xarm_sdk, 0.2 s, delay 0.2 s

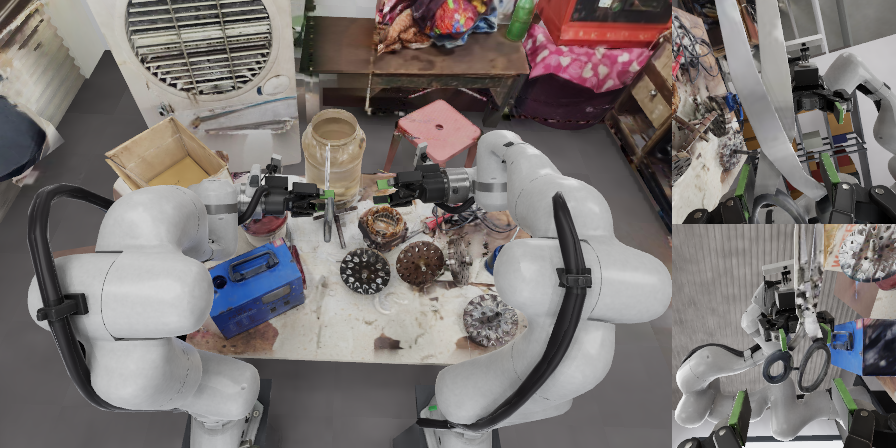R 445 -62 386, -14 99 -3, 17 0 -99, 77. L 440 52 351, 11 -99 -9, -14 -11 98, 63. Camera -173 37 1170, 55 0 -83, 3 -100 2
right.set_servo_cartesian([444.5, -62.4, 386.1, -91.5, -9.8, 8.2])
right.set_gripper_position(747)
left.set_servo_cartesian([439.8, 52.1, 351.4, 95.4, -8.7, 5.4])
left.set_gripper_position(614)

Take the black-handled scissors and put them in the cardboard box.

right.set_servo_cartesian([444.5, -62.3, 386.3, -91.6, -9.7, 8.1])
right.set_gripper_position(743)
left.set_servo_cartesian([468.8, 109.6, 355.0, 102.2, -7.1, 6.2])
left.set_gripper_position(233)
